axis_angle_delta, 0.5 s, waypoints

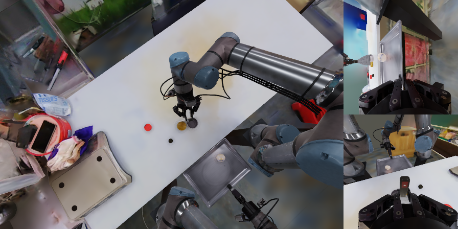R 360 -56 161, -59 22 -78, 34 94 1, 26. L -104 -13 -18, 80 1 -60, -60 0 -80, 7. Camera 332 78 904, 12 -10 -99, -62 -78 0

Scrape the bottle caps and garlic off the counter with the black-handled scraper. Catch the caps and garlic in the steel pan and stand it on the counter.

right position: -14.2 4.9 0.1; rotation: 0.05 -0.04 1.00 5.7; gripper: 0.0
left position: 0.0 0.0 0.0; gripper: 0.0
